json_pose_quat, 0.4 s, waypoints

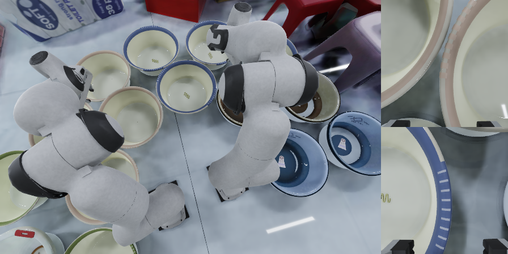R 590 -429 198, 5 0 -100, -100 -8 -5, 52. L 635 349 198, 1 0 -100, 89 -46 1, 52. Camera 75 -2 926, 26 -10 -96, -38 -93 0
{"right": {"position": [0.590, -0.429, 0.198], "rotation": [0.019, -0.736, 0.677, -0.018], "gripper": 0.052}, "left": {"position": [0.635, 0.349, 0.198], "rotation": [0.004, 0.853, 0.522, 0.002], "gripper": 0.052}}

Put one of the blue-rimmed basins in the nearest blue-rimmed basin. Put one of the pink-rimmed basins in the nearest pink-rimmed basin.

{"right": {"position": [0.603, -0.442, 0.185], "rotation": [0.018, -0.709, 0.705, -0.018]}, "left": {"position": [0.652, 0.357, 0.182], "rotation": [0.001, 0.840, 0.543, -0.001]}}
